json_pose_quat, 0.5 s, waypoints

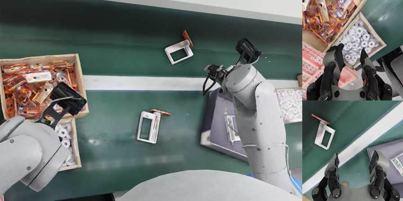R 406 -351 92, 43 -26 -86, -63 -77 -8, 78. L 241 154 112, 23 -18 -96, -64 -77 0, 35. Camera 143 207 840, 23 -39 -89, -10 -92 38
{"right": {"position": [0.406, -0.351, 0.092], "rotation": [0.050, 0.905, -0.336, 0.255], "gripper": 0.078}, "left": {"position": [0.241, 0.154, 0.112], "rotation": [0.048, 0.930, -0.338, 0.138], "gripper": 0.035}}

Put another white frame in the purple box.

{"right": {"position": [0.510, -0.258, 0.070], "rotation": [0.061, 0.811, -0.551, 0.187], "gripper": 0.080}, "left": {"gripper": 0.036}}
